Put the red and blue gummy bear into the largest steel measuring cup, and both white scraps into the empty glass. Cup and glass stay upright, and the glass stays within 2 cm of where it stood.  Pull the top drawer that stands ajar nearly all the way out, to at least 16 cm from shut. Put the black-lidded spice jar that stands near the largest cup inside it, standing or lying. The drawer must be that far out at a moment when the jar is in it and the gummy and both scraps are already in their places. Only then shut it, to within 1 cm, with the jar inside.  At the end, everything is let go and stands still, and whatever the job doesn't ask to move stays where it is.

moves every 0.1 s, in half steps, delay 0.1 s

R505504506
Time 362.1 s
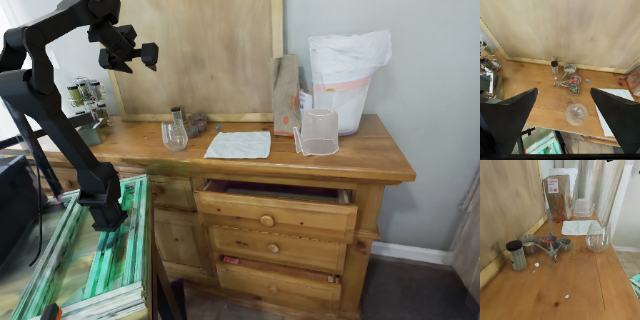C527 R413520458511564576599500486086

R514512523496500500500
R529526547492502499500
R547540569488504497500
R563558582484504500500
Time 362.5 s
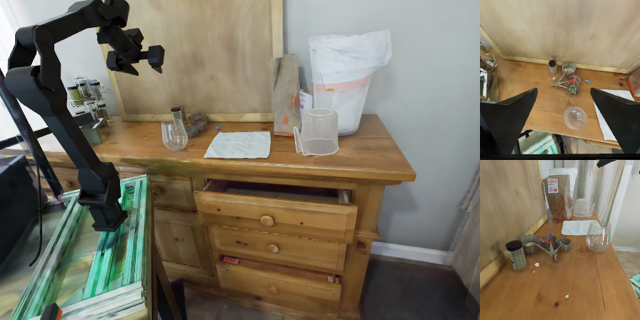C527 R419525467513568573599498485086

R578576590482504500500
R590594591482504502500
R599610586482504502500
R607622577482504504500
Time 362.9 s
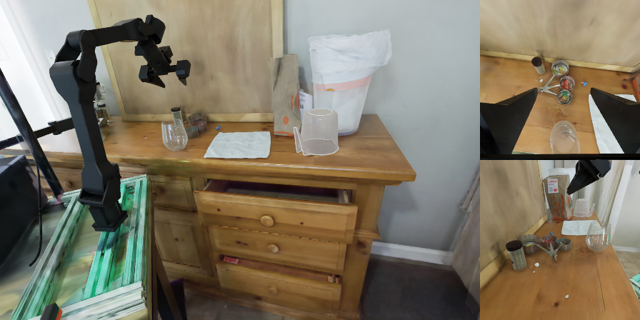C527 R436544485513577563598497482086

R605628563482502504500
R602628548484502504500
R590620535486502505500
R575606522488502505500
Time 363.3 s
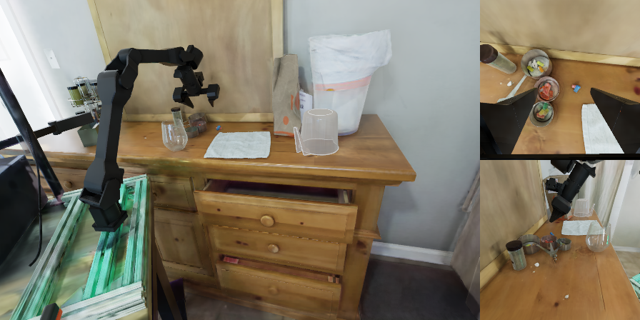C527 R456570495512584553598499480086

R556582512492502503500
R533548507496502502500
R512518503
hold
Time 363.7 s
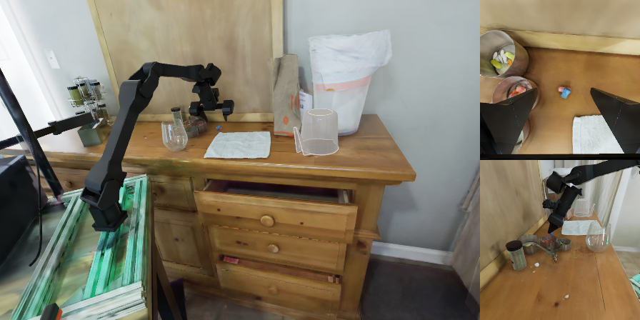C527 R464582496510586549598500479086

hold
hold
hold
R500502502500500498460
R500506502500500498460
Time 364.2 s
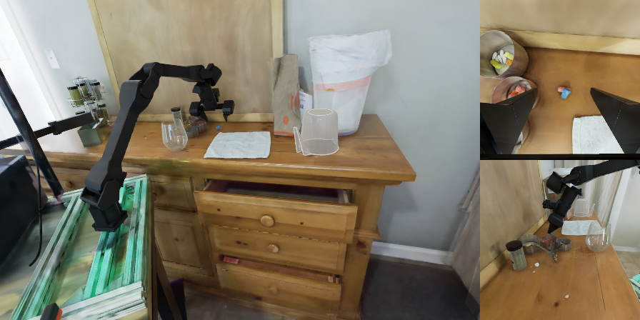C527 R464582496510586550598500479071

R500510500500500500470
R502510500498500500491
R502506500500500500508
R500506502
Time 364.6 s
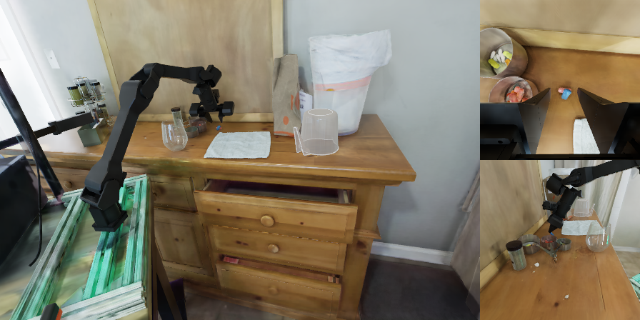C527 R464583496510586550598500480040

R500510500
R502508500
R502510500
R500506502
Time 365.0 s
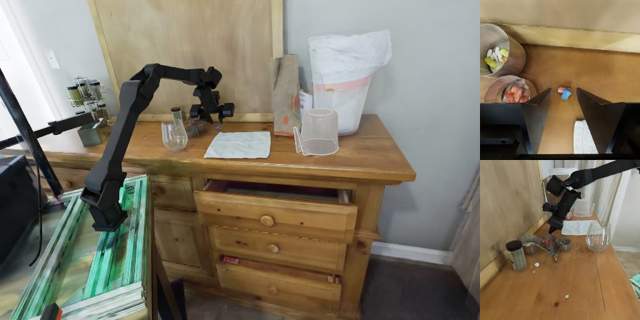C527 R464585496510586550598500480040

R500508500
R500510500
R500512500
R500510500
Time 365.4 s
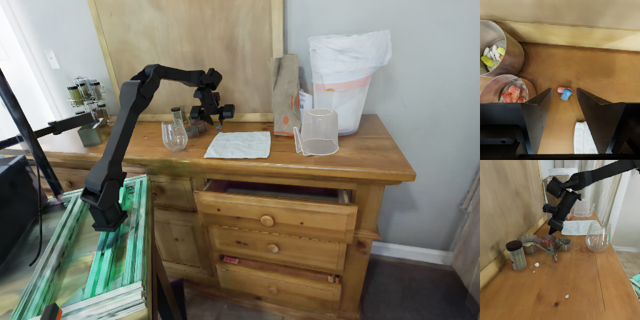C527 R464587496510586550598500480040

R502506500
R500510500
R500510500
R500512500
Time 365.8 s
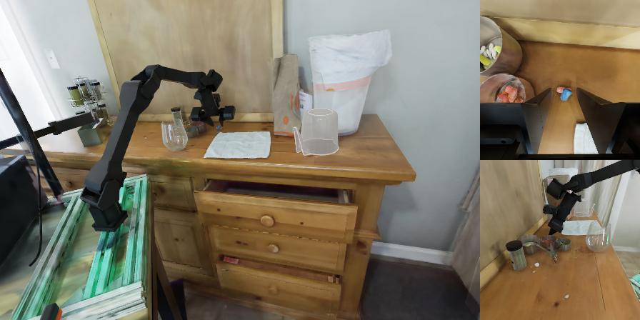C527 R464588496511586550598500480040

R500510500
R500508500
R500510500
R500512500
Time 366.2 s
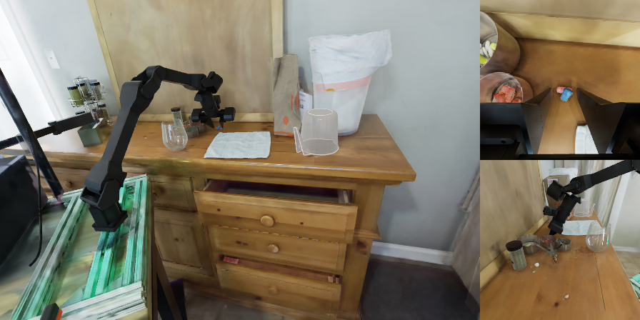C527 R464590496511586550598500480040

R500512500
R500510500
R500500500
hold
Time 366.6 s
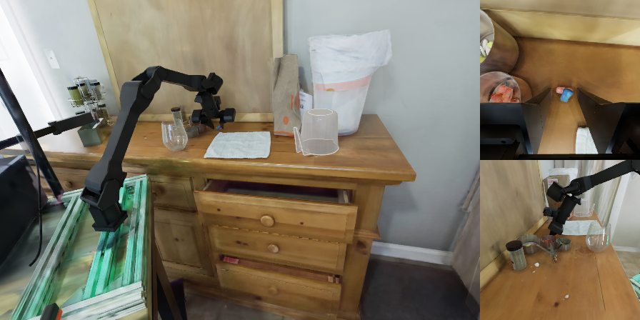C527 R464590496511586550598500480040

hold
hold
R502502502500500500495
R500502500500500500495
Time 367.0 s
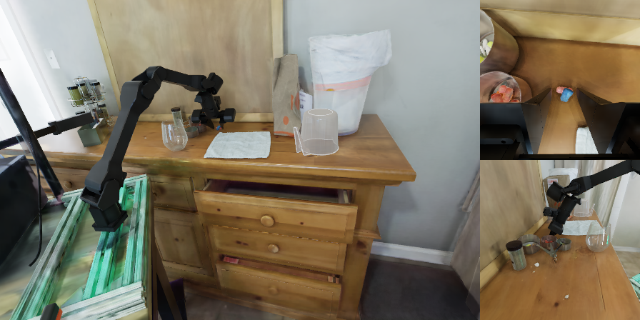C527 R464590496511586550598500480038

R498502500500500500492
R498500500500500500492
R500500500500500500492
R500502500500500500492
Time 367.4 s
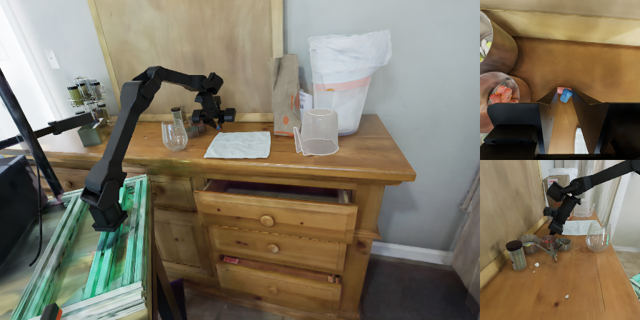C527 R464590496511586550598500480023

R500500500500500500492
R500500500500500500492
R500500502500500500493
R500500500500500500495
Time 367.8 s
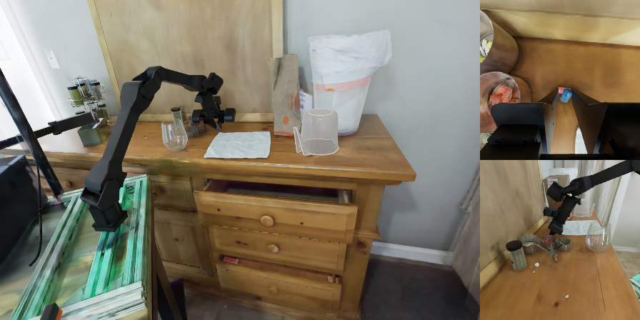C527 R464590496511586550598500480017

R500500500500500500495
R500500500500500500506
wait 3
R486456505
R473414511
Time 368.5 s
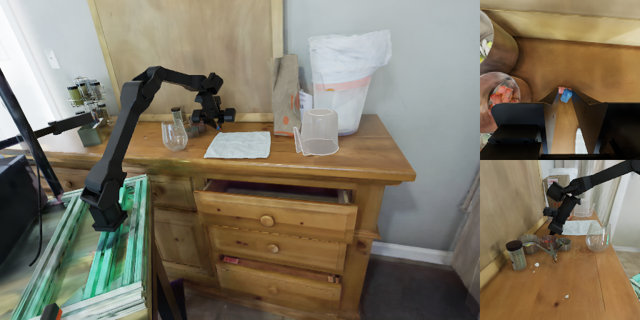C527 R464589497510586550598500480017

R448400526510502497500
R429412534518504496500
R416432539518504496500
R414436539520504496500
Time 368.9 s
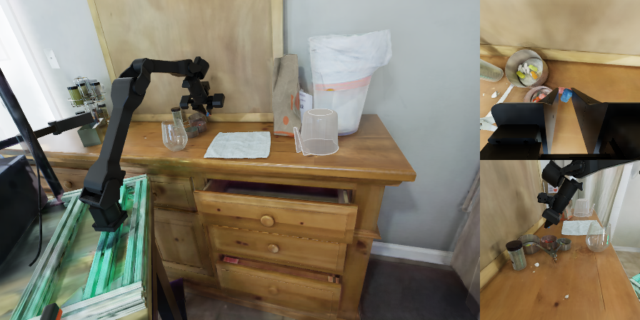C527 R450572503512582556598500479017

R416436539520504496500
R414436541520504496500
R450460523512502499500
R487482507
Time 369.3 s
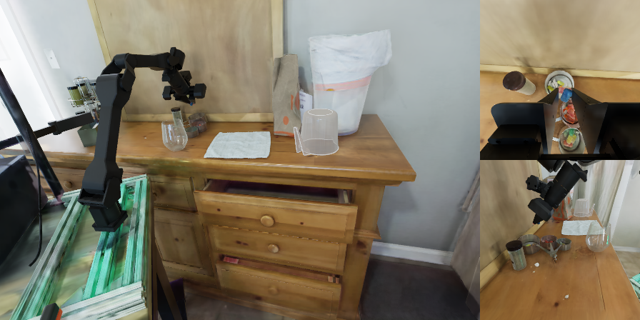C527 R434560511516574565597500476017

R506498499
hold
hold
hold
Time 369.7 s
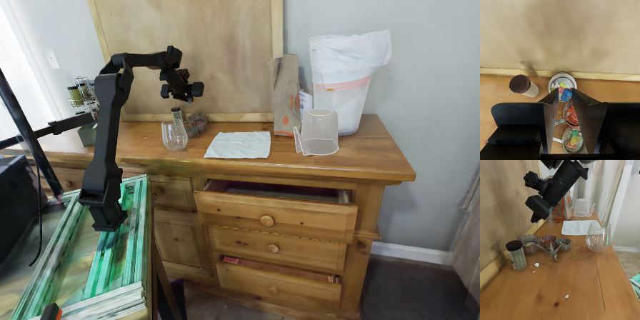C527 R435561511516574565597500476017

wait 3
R501524514
R509580545496500500500
R513632565492500503500
R510622553492500503500
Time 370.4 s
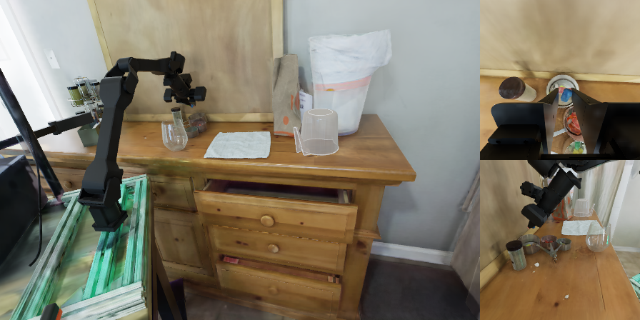C527 R437575518515576563597500476017

R504560524
R501510506
R498496500
hold
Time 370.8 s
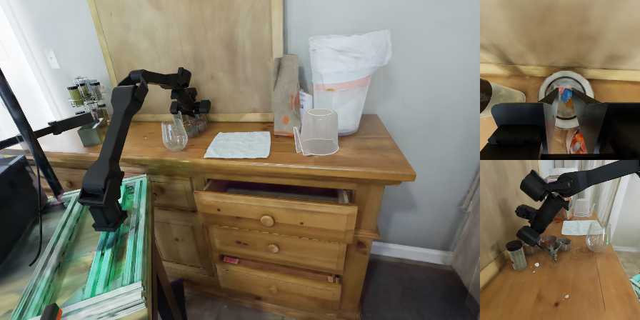C527 R437582520515577562597500476017

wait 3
R500500500500500500515
R500500500500500500515
R500500500500500500509
hold
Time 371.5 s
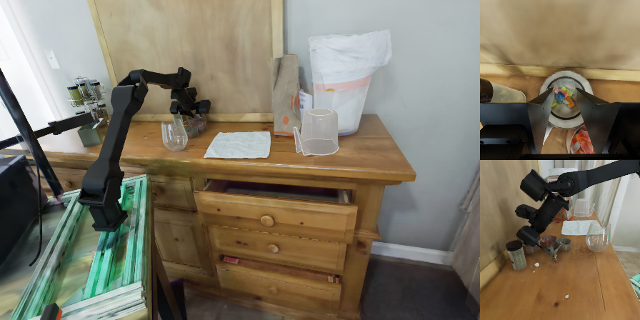C527 R437582520515577562597500476031

hold
hold
hold
R491464489
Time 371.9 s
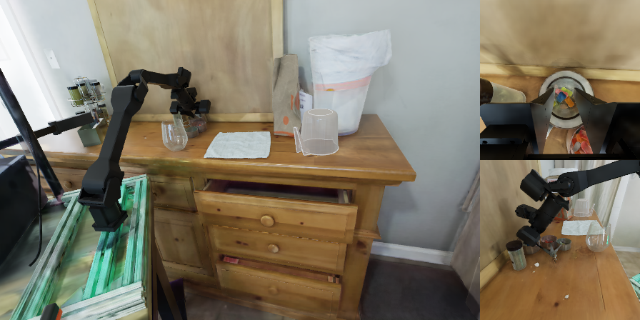C527 R437582520515577562597500476031

R482426478500496500500
R453418475500492500500
R431432477502488500500
R448470485500492500500
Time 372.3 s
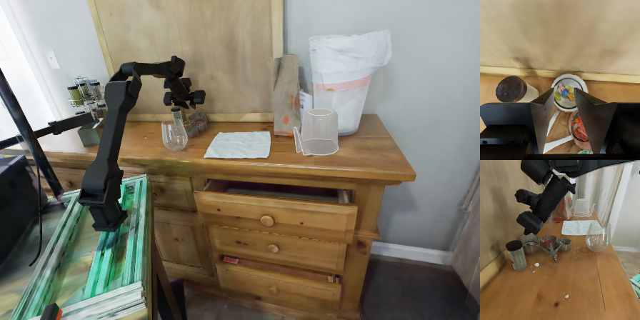C527 R429568516512577563598500481031

R483492496
R504502500
hold
hold
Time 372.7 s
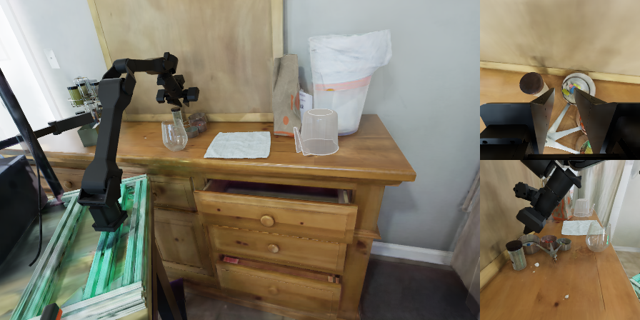C527 R427567516511577563598500482031

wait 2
R480528498488498503500
R436584489467496508500
R401624474449494509500
R414608471454496507500
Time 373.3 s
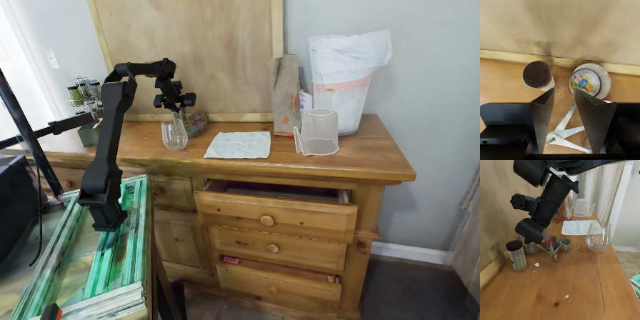C527 R416581513507588547599501484031

R460548482478498502500
R496506496
R504498502
hold
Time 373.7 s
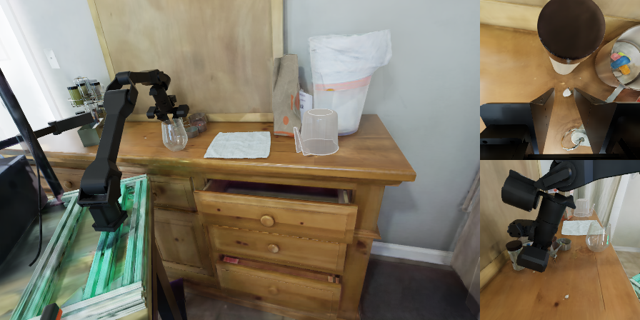C527 R411587510506592538599500485031

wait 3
R500502500
R502506500
R502510500
R504508500
R502506500
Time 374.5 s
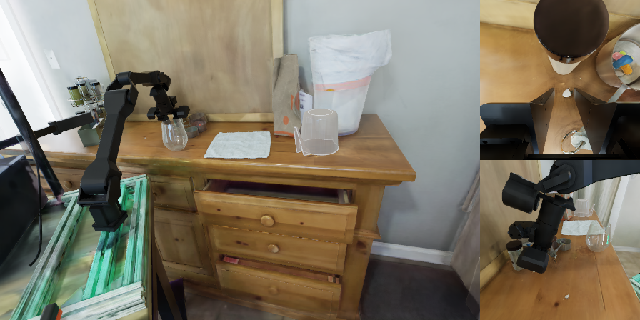C527 R411588511506592538599500485031

R504508500
R502508498
R502508500
R502506500
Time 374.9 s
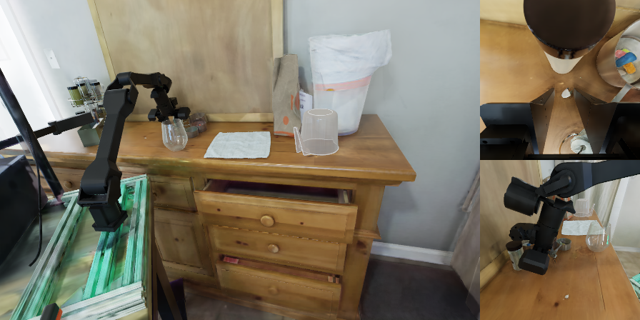C527 R412590510506592538599500485031

R502506500
R502508498
R502508498
R500510498
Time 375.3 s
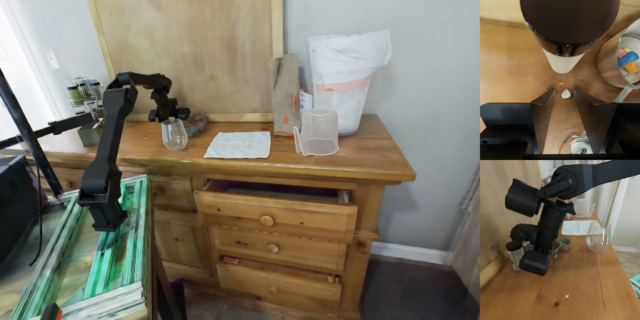C527 R412590510506592539599500485031

R500500500
R500500500
hold
hold
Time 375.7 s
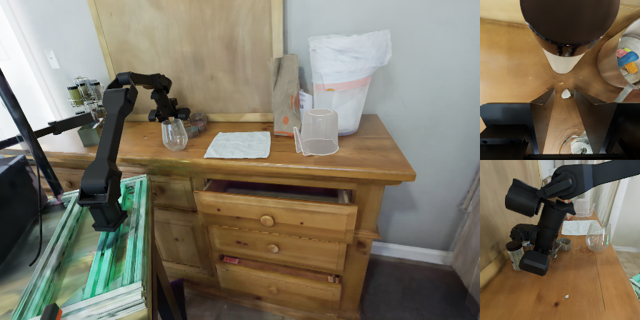C527 R412590510506592539599500485031

hold
R500502500502500500478
R500502498500500500478
R498500500500500500490
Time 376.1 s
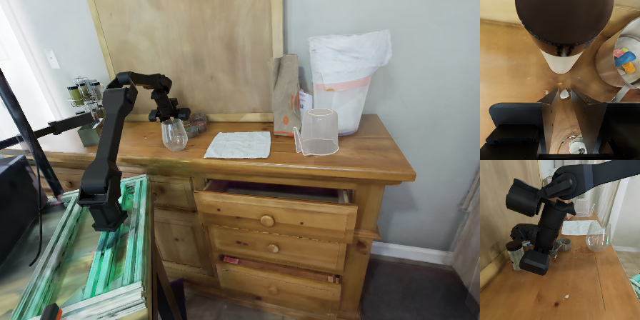C527 R412590511507591540599500484007

R500504500
R498506498
R498504498
R498506498
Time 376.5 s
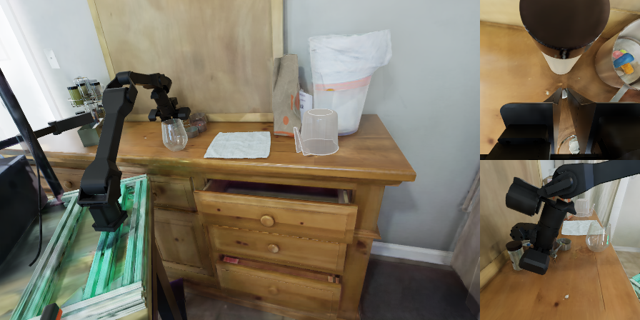C527 R412590511507591540599500484007

R498504500
R498504500
R498504500
R498504498
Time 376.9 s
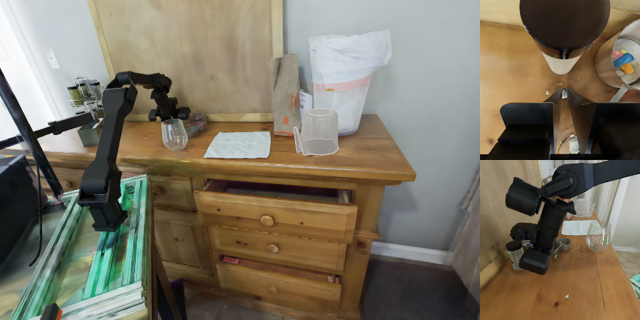C527 R412590511507591540599500484007

R498504498
R498504500
R498504500
R496482502502498500524
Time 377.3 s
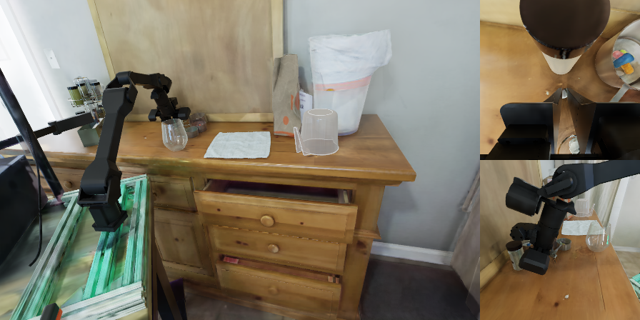C527 R412590511507591540599500484007

R496460504504498500524
R498466504502500500513
R500482502
R502496500
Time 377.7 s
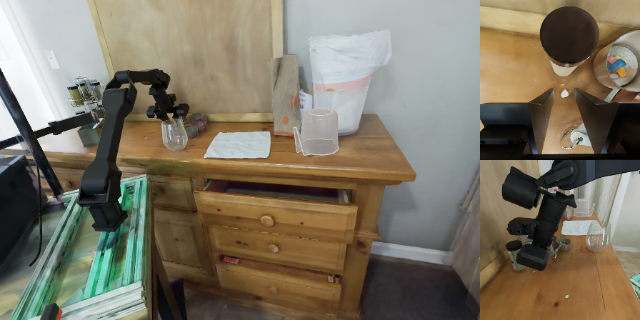C527 R411586511506591540599500485032

hold
R502496502
R502496502
R502496502
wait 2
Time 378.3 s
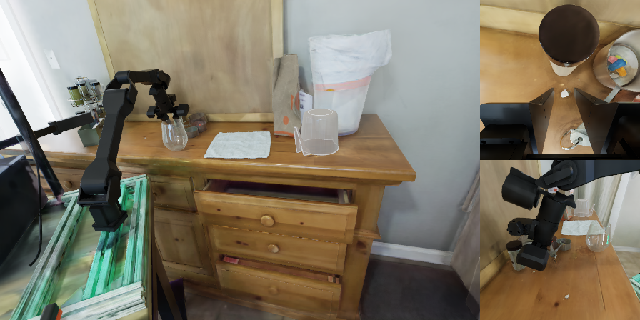C527 R411586511506591540599500485032

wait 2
R500502500
R500506500
R502510498
R502508498
R502506498
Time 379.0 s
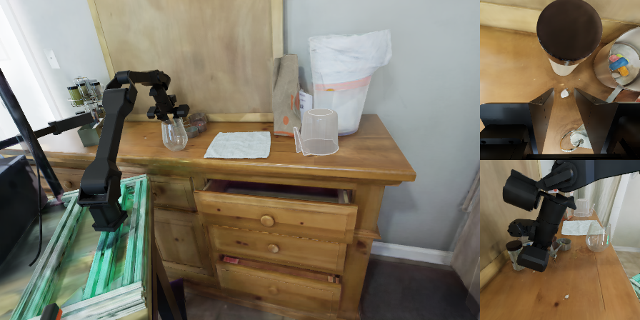C527 R411587511506591540599500485032

R500508500
R500508500
R502508498
R502506498
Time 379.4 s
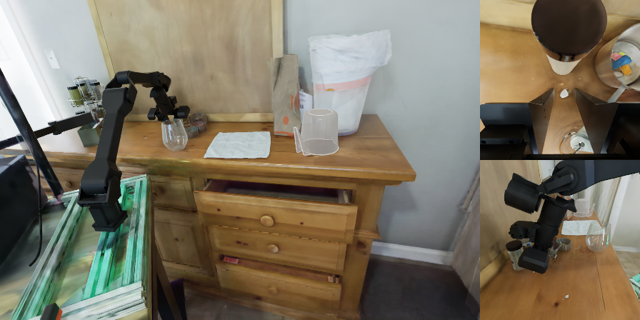C527 R411589510506591540599500485032

R502508500
R500508500
R500508500
R500508500
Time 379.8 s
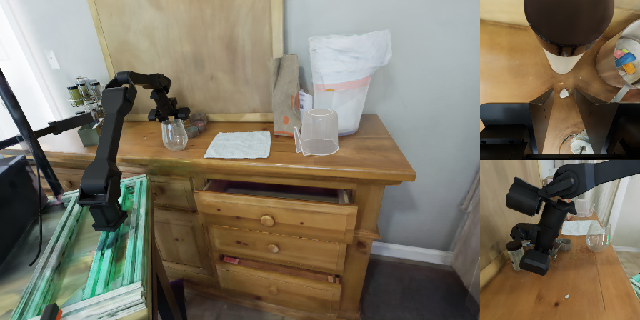C527 R412590510506591540599500485032

R500508500
R500508498
R502512498
R500500500
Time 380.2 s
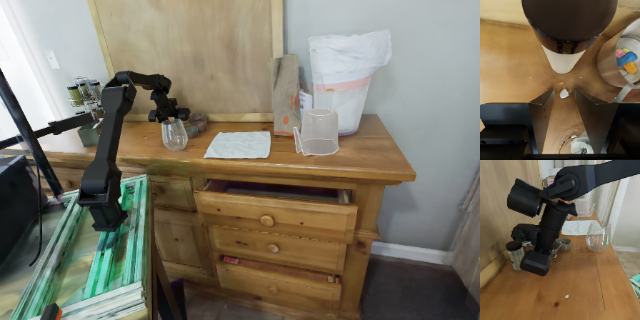C527 R412590510506591541599500485032

hold
hold
hold
hold
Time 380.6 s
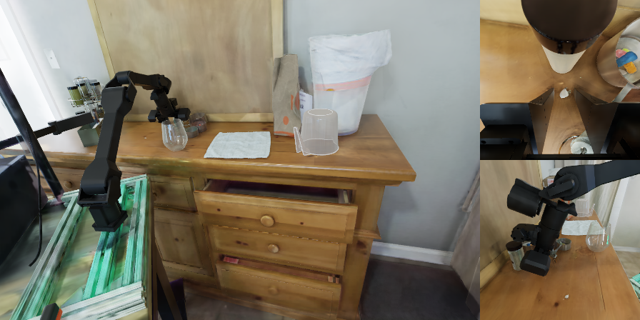C527 R412590510506591541599500485032

R500502500502500500477
R500502500502500500477
R498504500500500500490
R500504498
